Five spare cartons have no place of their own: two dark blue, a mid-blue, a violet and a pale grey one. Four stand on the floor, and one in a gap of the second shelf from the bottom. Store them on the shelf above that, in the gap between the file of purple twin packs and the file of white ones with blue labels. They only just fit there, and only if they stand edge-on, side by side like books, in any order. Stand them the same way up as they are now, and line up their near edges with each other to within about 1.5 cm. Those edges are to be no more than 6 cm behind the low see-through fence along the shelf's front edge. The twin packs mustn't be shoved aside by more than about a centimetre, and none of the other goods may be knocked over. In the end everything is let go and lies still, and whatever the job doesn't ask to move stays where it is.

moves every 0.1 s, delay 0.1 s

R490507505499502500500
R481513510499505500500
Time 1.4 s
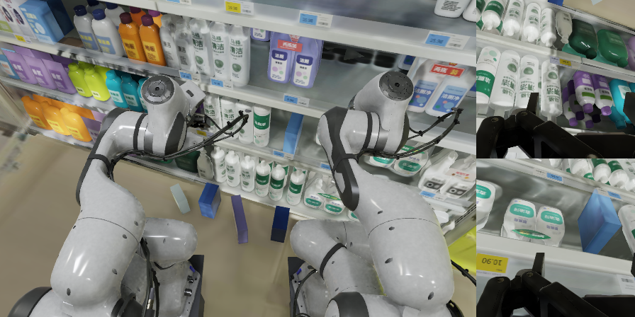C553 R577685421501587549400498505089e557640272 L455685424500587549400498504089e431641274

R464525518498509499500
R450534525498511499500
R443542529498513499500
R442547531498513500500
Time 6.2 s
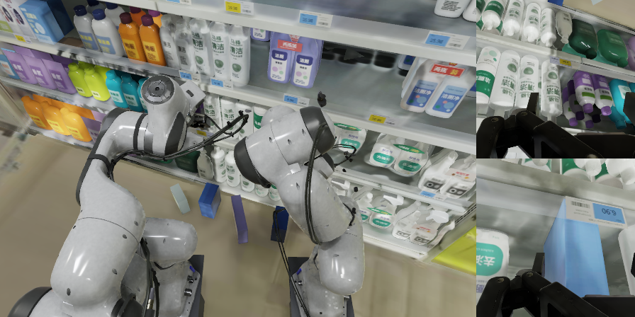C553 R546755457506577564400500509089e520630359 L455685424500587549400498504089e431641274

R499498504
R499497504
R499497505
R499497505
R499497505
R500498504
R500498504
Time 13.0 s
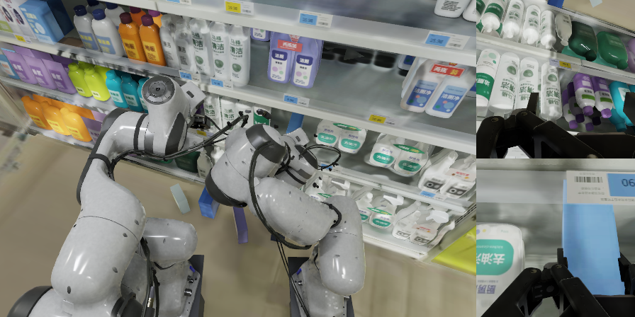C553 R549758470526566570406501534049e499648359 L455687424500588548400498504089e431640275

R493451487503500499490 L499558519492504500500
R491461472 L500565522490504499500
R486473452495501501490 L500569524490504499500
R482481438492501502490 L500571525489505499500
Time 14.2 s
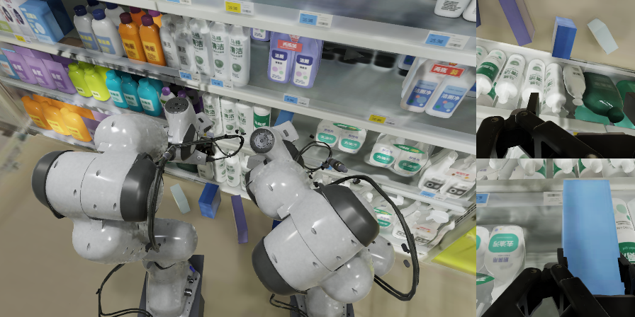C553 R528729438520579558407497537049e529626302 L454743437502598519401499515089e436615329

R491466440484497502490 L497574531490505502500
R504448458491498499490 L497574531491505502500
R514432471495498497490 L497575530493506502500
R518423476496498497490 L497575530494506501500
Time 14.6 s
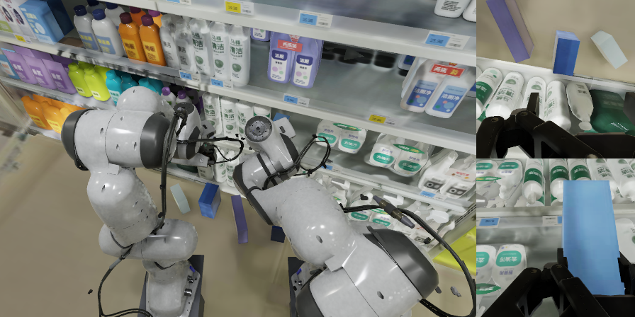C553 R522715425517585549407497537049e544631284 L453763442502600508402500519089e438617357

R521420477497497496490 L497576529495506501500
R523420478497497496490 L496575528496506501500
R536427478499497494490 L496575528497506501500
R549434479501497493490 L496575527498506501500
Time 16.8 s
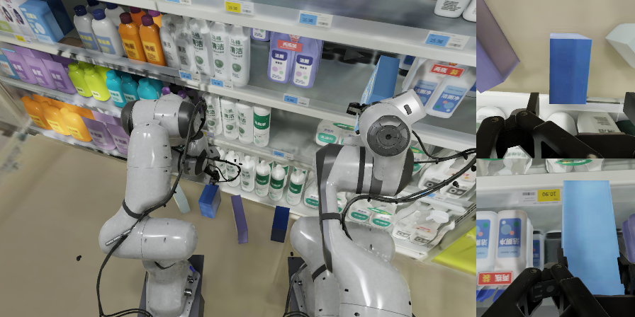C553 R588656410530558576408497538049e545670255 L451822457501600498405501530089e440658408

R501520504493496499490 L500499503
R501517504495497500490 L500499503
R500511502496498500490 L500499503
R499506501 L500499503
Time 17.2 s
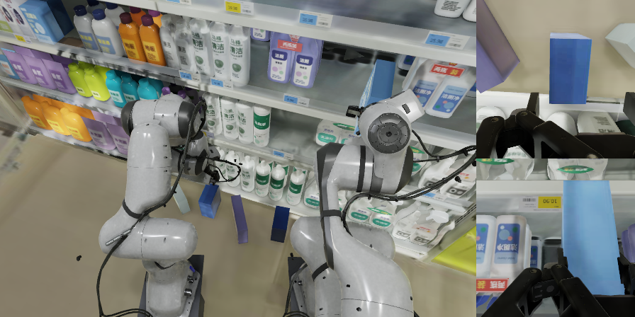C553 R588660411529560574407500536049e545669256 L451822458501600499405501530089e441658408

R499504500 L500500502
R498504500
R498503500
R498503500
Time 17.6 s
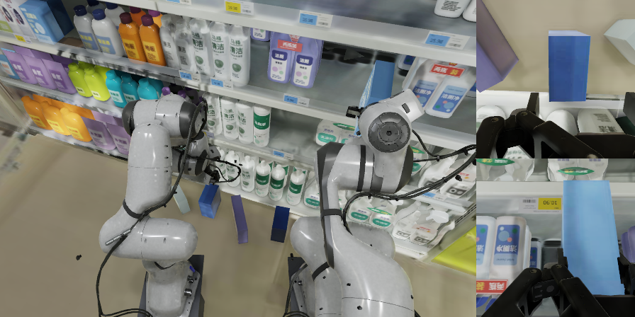C553 R588660411529561574407501536049e545668256 L451822458500600500405500532089e441658408

R498503500
R498503500
R498503500
R498503500
R498503500
R498503500
R498502499
R498501499
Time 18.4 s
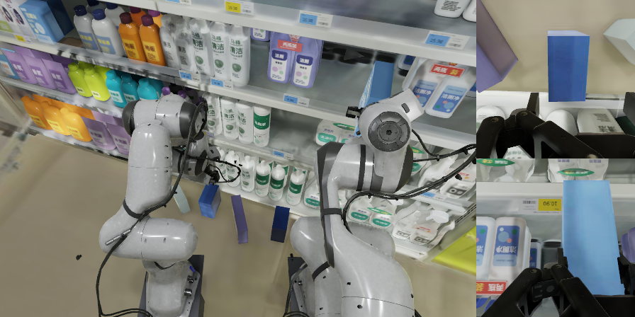C553 R588661411529561574406501535049e545668256 L451822458500600500405500532089e441658408

R498501499
R498501499
R498501499
R498501499
R498501499
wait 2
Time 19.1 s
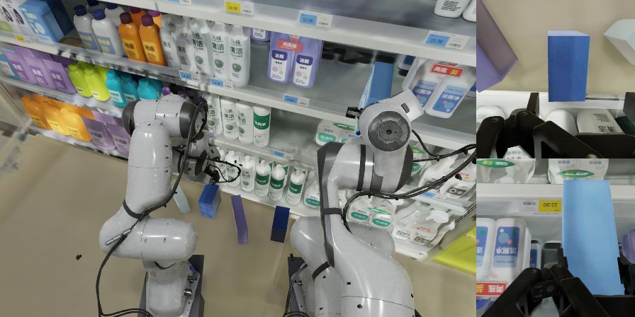C553 R588661411529562573406501535049e545667256 L451822458500600500405500532089e441659408

hold
R498499500
R511501505501500500490 L500514501
R524502511 L500529501
R544504521502501499490 L501549503
R561505529503502498490 L501565506
R567507540503503497490 L502575509
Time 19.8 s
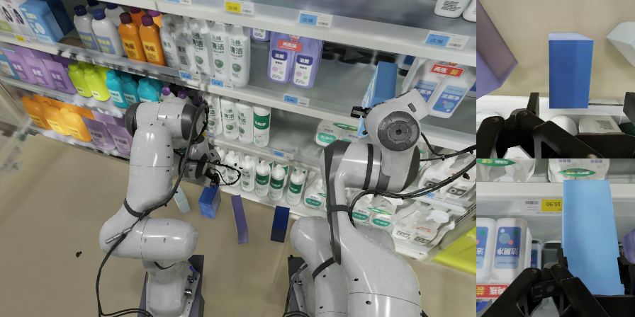C553 R593662413527561574406500534049e546664258 L451828457500600500405500532089e442664410

R567507548502504497490 L502579511
R557504558502504497490 L502576512
R549500565501503497490 L501571513
R543498570501502497490 L501556513
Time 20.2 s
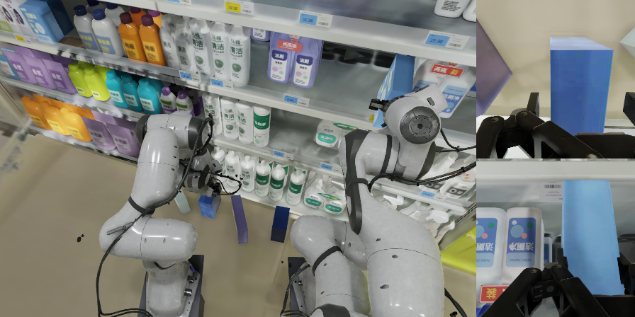C553 R608664424528558576406499535049e549647268 L451848457500600499405500532089e443682415

R539497573501502497490 L501543513
R533496569501501497490 L501526512
R528496564502501498490 L501514511
R522502549501501499490 L500506510
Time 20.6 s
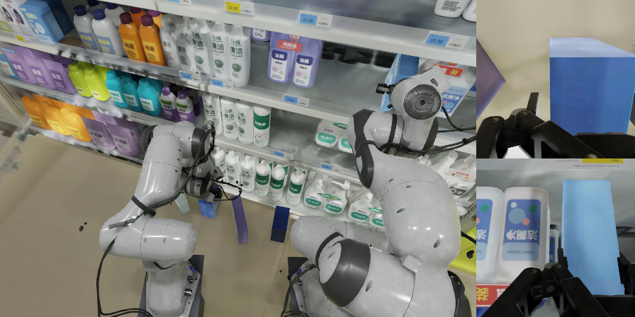C553 R618665441531558576407501536049e555628286 L451860458500600499405500532089e443694416

R517508535499501501490 L500503508
R513519521497501503490 L499502506
R511525512495501504490 L499502504
R511526506495501504490 L499503503
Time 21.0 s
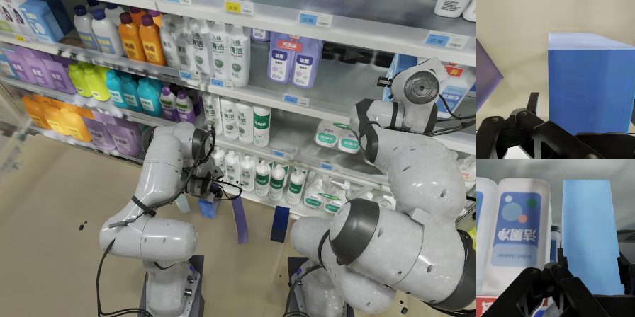C553 R622670450531561573407503536049e559621298 L452861459500600500405500532089e443695416

R512524504495501503490 L499503503
R512519502496500503490 L500503503
R512516502496500502490 L500502503
R509509502 L500502503
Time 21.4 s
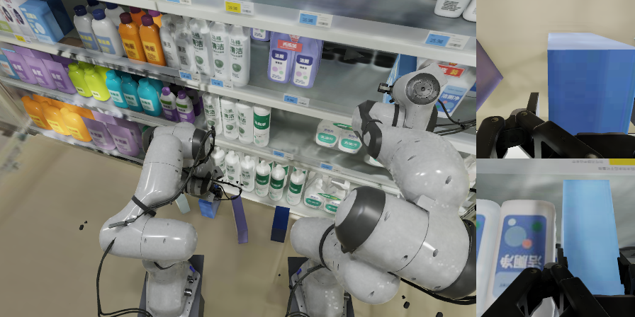C553 R625678450529565570407502537049e562619302 L452861459500600500405500532089e443695416

R506503503 L500502503
R503499503 L499502503
R502499503 L499502503
R502499502 L499502502
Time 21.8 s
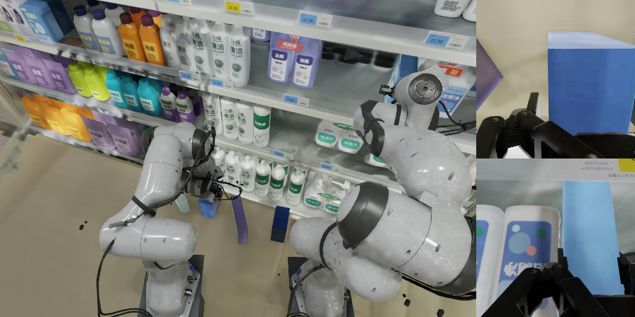C553 R626679450529566569407503537049e563619303 L452861459500600500405500532089e443695416

R502499502 L499502501
R502499502 L500502501
R502499502 L500502501
R502499502 L500502501
R502500502 L499502502
R501500502 L499502502
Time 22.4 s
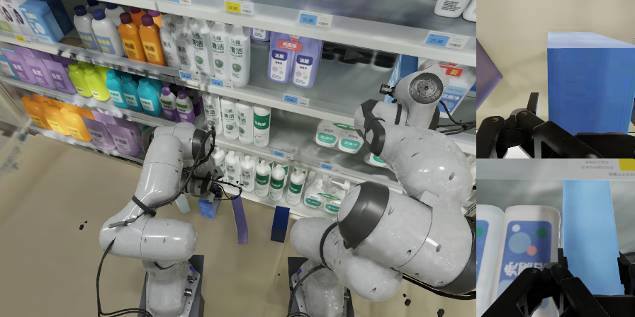C553 R626679450529567569407502537049e563619303 L452861460500600500405500532089e443696416

L499502501
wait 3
R498500501
R496500502
R496500501500500500540 L500501500499499500460
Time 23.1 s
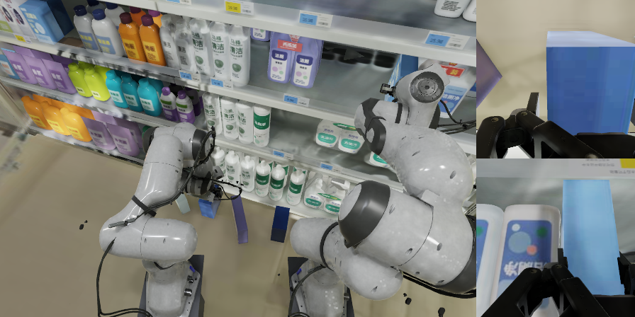C553 R627679451529567569407502537049e563619304 L451861460500600501405500532089e443696416

R496500501501500500540 L500500500499499500460
R496500500501500500540 L499487498499499500460
R496501500500501500532 L499473496499500500460
R492497490500501501524 L498448492499500500460
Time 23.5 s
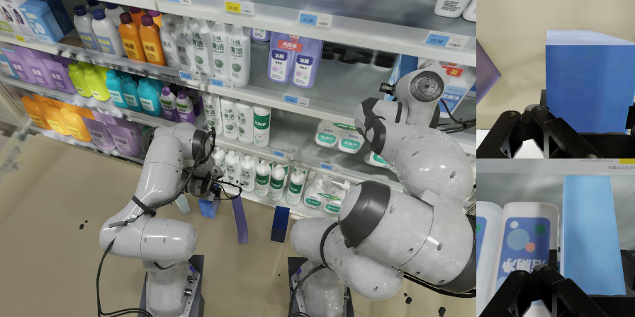C553 R626678451529566569407502536066e563619304 L451861460500600501405500532069e443696416

R488492481500501501515 L497423489499500500460
R485486469500501501507 L498401485498498500460
R482481459 L498387481498497500490
R479475447 L502382475497494500490
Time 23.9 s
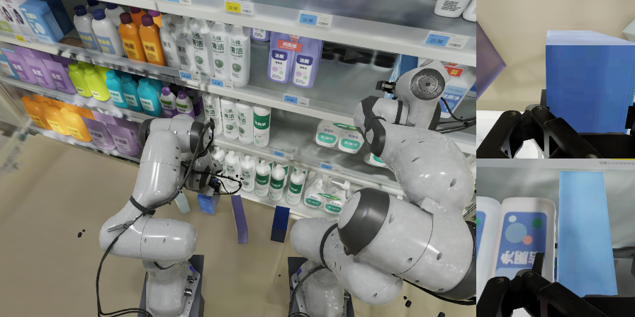C553 R624675449528566569407502536090e562621299 L451847461500600502405499531068e443682415

R477472439500500500500 L506381470496492500490
R469480436499494500500 L514384466495488500490
R463489436498489500500 L521386464494485500490
R450504435496478501500 L528389464494481500490
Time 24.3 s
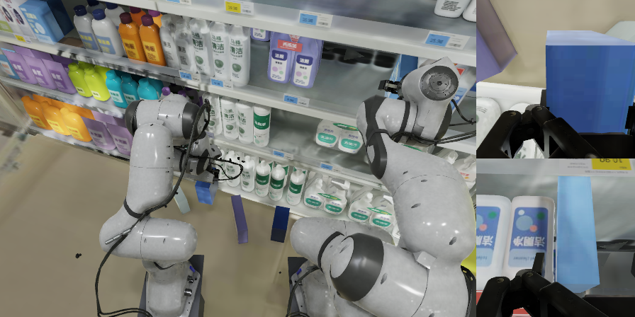C553 R619664436526567569406502534090e559630284 L453818459499600500403499522068e443656405

R439514437495470502500 L532392465494478499490
R429520439495463503500 L536395466494475499490
R422522442496460503500 L537398467494473498490
R415526451495460501500 L537400468495472498490
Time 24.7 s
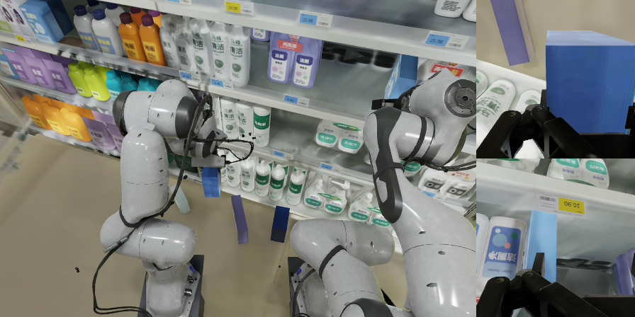C553 R605666419505573568400501506090e563647266 L462790454499600494400499500068e446635388

R410529460495460500500 L537401470495472498490
R407534475494463498500 L537402471495472497490
R407538488493466497500 L538403472495473497490
R408540498493469495500 L539404473495474496490
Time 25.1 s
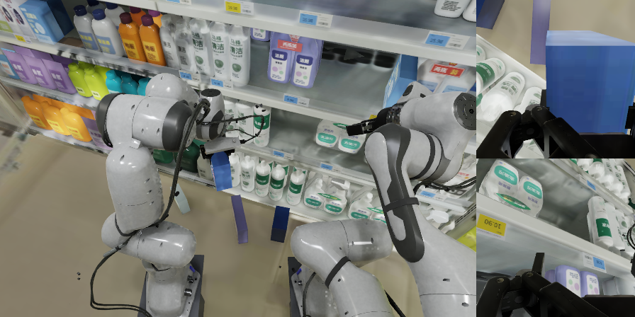C553 R579672408477577560406499466090e575663258 L473764448502599488404498472068e445623370

R409542504492472493500 L540404476495475495490
R412542507492473492500 L541405479495477494490
R415542511492475492500 L541406481494478494490
R423540520494480492500 L541407482494480493490
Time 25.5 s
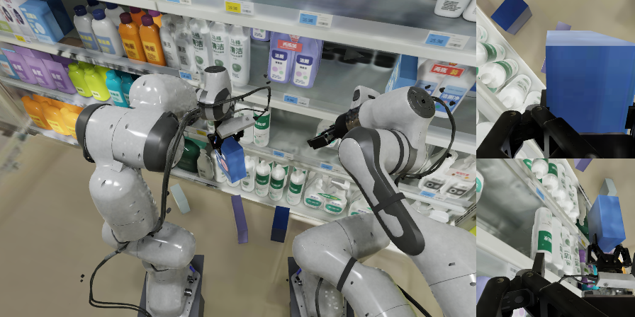C553 R551682407463582544422499437090e590661265 L485738443508598484415498448068e442617354

R430539528496484493500 L542407483494481493490
R444535533497491494500 L541413485494484493490
R456532535498496495500 L539418486495486493490
R471525531499500496500 L534430489496489493490
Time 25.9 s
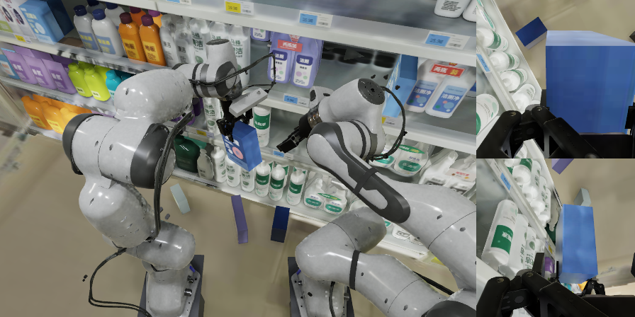C553 R529691413459585533436499423090e598647279 L496713439516597480426498432068e440615345

R481518527500502497500 L529440491496491493490
R491511519501503498500 L523455492497493494490
R497507513501503498500 L518465494497495495490
R500504508501503499500 L513477495498497496490
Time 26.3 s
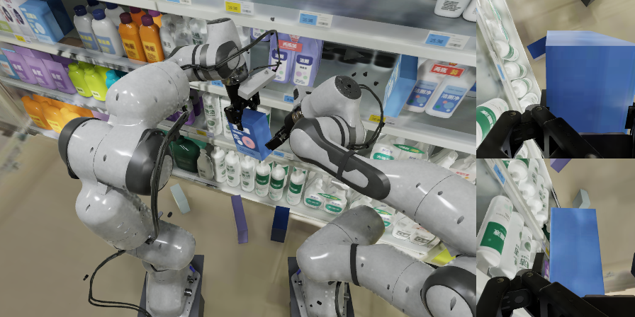C553 R523695419460587531437499422090e596637289 L503697437522595479434499425068e439614342

R501503506501503499500 L509484495499499497490
R501503505502503499500 L507489496
R501504504502503499500 L506491496
R501505504501503499500 L506491496
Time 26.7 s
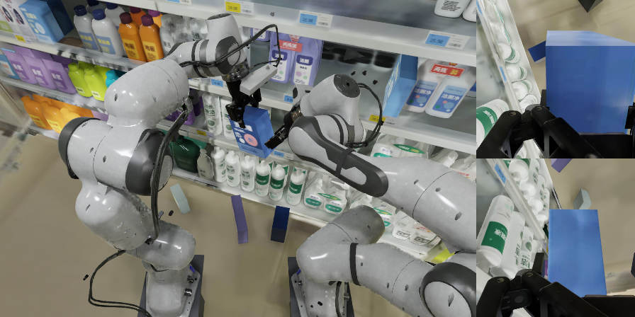C553 R523695419461587531437499422090e596636289 L504695437523595478435498424068e439614342

R502505504501503499500 L506491496
R502505504501503499500 L506491496
R502505504501503499500 L505492497
R502505504501503499500 L503494498
R502505504501503499500 L500496499
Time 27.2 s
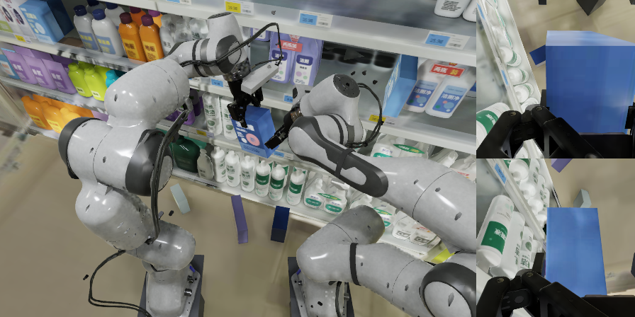C553 R523695419461587531437499422090e596636289 L506693436525594478435499424068e439614342

R502505504501503499500 L499498499
R502505503501503499500 L498498499
R503504502 L498499499
R503503500 L498499500
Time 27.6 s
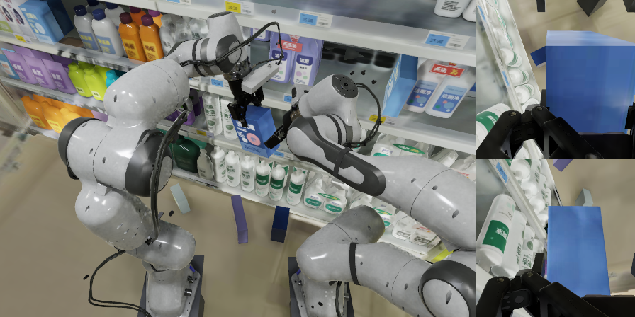C553 R522696420461587532436500423090e595635290 L506693436525594478435499424068e439614342

R503503499 L498499500
R503502499 L498499500
R503502499 L498499500
R503502499 L498499500
R503502499
R503502499
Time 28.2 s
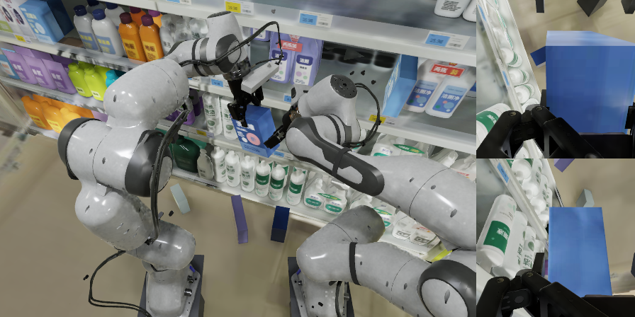C553 R522696420462587532436500423090e594634290 L506692436525594478435500424068e439614342

R503502499
R502501499
R502501499
R501500499
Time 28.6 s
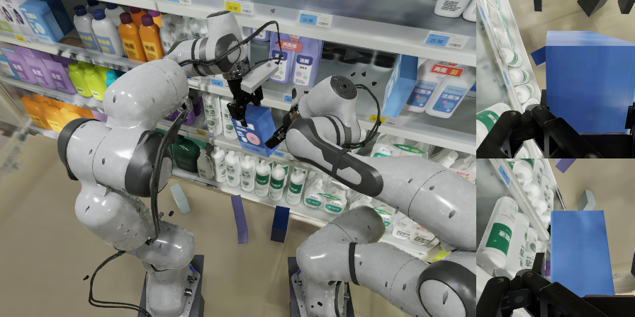C553 R523697421462587532435500424090e594634290 L506692436525594478435500424068e439614342

hold
R500499498
R500499498
R500499498
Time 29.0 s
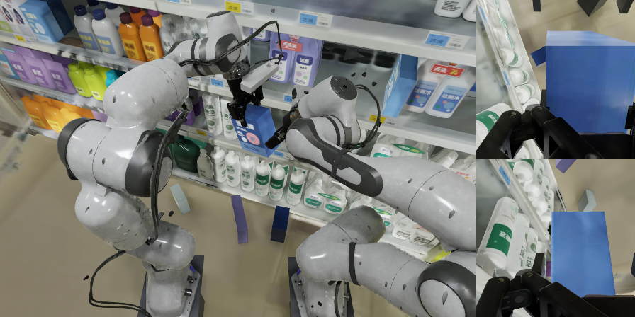C553 R523697421462587533435500424090e594634290 L506692436525594478435500424068e439614342

R500498498
R500498499
R500498499
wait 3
R493503506
R486507513501500500500
R478511520501501500500
R472515524
R472514523
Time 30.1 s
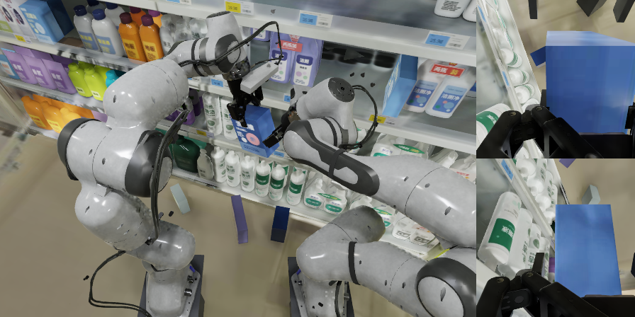C553 R521697423463586536434502425090e593633292 L506692436525594478435500424068e439614342

R475512520498500500500
R482506515
R487501511
R490498508498499501460
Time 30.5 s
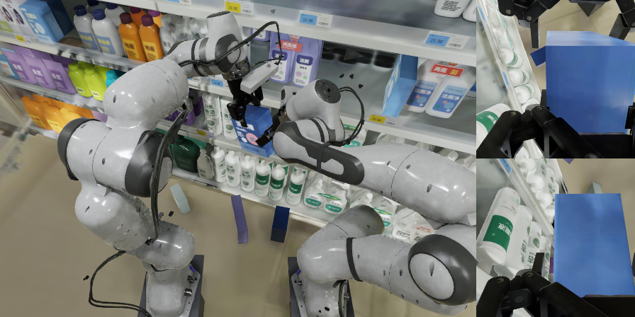C553 R516701428463586536433503426090e590627299 L506692436525594478435500424068e439614342

R491497506499499501460
R493498504499499501460
R495500503499499501460
R496500503499500501460
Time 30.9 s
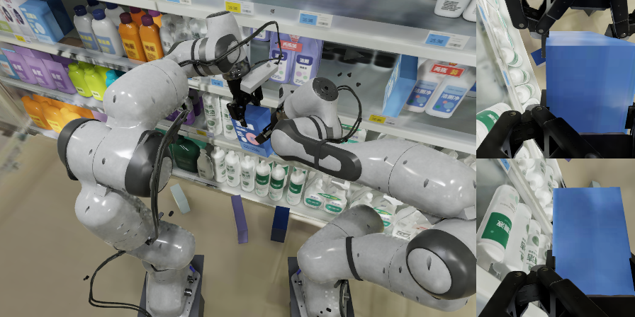C553 R515701428463586536433502426069e589626300 L506692436526594478435500424068e439614342

R496500503499500501460
R496500503499500501460
R496500503
R496500503
R496500503
R497500503
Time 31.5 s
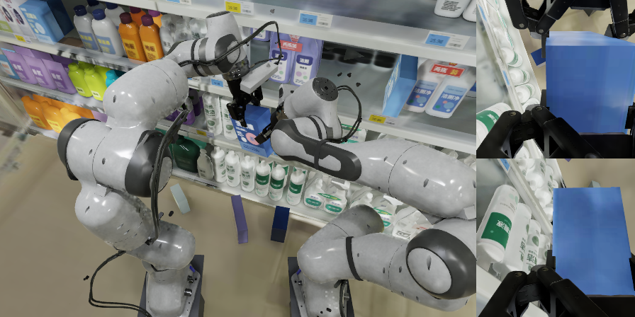C553 R515701428463586536433502426069e589626300 L506692436526594478435500424068e439614342

R497500503 L501498499500500500521
R498500502 L501496499500500500521
R508495494 L492485507500500500521
R518490486 L482475516500500501514
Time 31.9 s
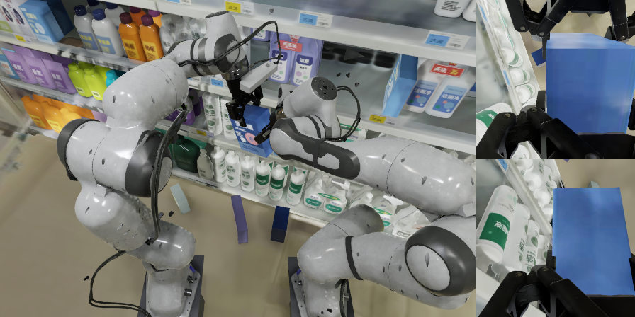C553 R514701429463586535433501426069e589626301 L505692436526594478435500424075e439614341

R530481476 L466469525500502502505
R542475465 L453467533501504503500
R559465462504506502490 L435479532504510507500
R571459461507511503490 L423491530507516511500
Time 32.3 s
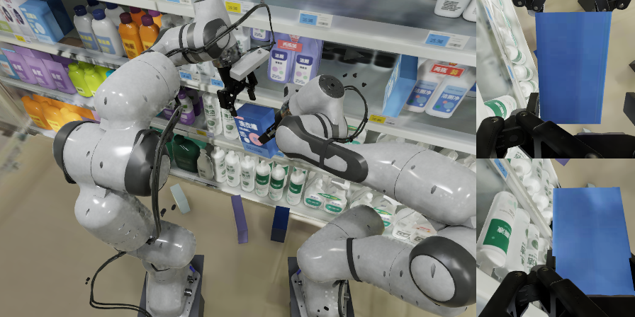C553 R517699426462586533432498427069e590628298 L500683439527594479434503425089e438614341

R582454461510518504490 L421507523508521513500
R587452459511522504490 L425516517509523513500
R589451459512525504490 L446530508508522511500
R588452459512526503490 L464541500508521509500
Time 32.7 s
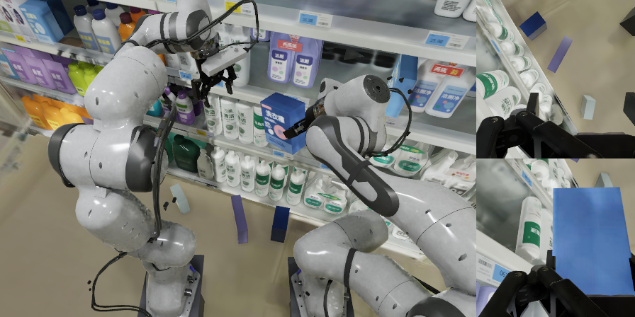C553 R540684419464582545420498440069e589646274 L477681446515597484420503440089e436614341

R587456461512529503490 L493560493508520507500
R586459463513533502490 L513574488507519507500
R579468468512536501490 L529584483506519506500
R571476472512539500490 L536588481506518506500
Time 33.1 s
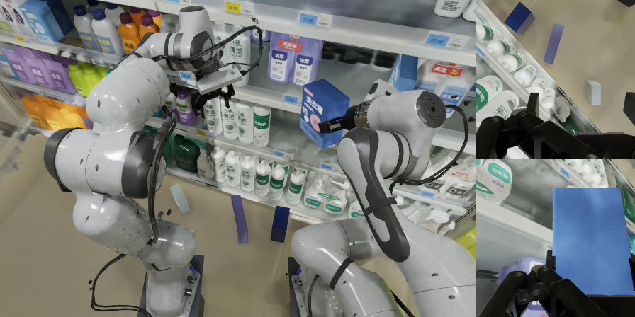C553 R564669411475573564406498466069e575664258 L477695444509599487410503457089e436614338

R559488477511540498490e415544483 L537588482506518505500
R549497482510541496490e410539491 L536588484506518505500
R541503490510539494490 L536588486505518504500
R537506495509535494490 L538588487505518504500
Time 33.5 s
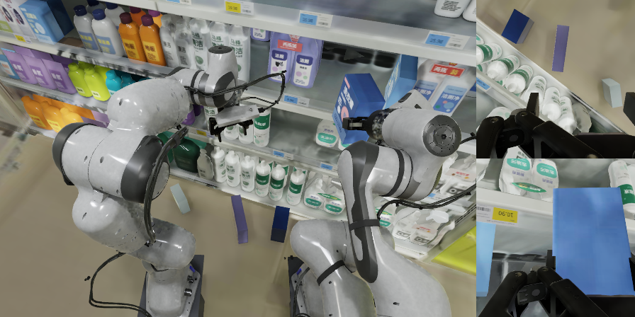C553 R581663406499566575400496502069e556673253 L490720436505599491404503473089e439614340

R533508508508528494490 L540589488505518504500
R530508519507522495490 L542589488505519504500
R524507522505515495490 L543590488504519503500
R521507521503510495490 L545591488504518502500
